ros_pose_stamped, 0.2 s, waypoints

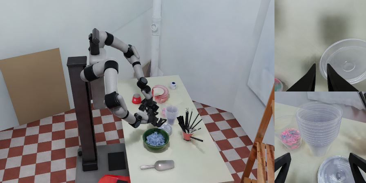R 407 -222 110, 85 43 -29, 45 -89 -1, 89. L 347 -58 34, -1 0 -100, -74 67 0, 17. Camera 63 -1591 1285, 11 82 -56, 99 -13 0
right_pose: {position: {x: 0.4068, y: -0.2218, z: 0.1101}, orientation: {x: -0.782, y: -0.186, z: -0.578, w: 0.140}}
right_gripper: {position: 0.0893}
left_pose: {position: {x: 0.3467, y: -0.0581, z: 0.0340}, orientation: {x: 0.406, y: -0.914, z: 0.000, w: 0.003}}
left_gripper: {position: 0.0170}

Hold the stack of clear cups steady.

right_pose: {position: {x: 0.4069, y: -0.2216, z: 0.1103}, orientation: {x: -0.782, y: -0.185, z: -0.578, w: 0.141}}
right_gripper: {position: 0.0900}
left_pose: {position: {x: 0.3478, y: -0.0563, z: 0.0418}, orientation: {x: 0.412, y: -0.911, z: -0.003, w: 0.004}}
left_gripper: {position: 0.0183}
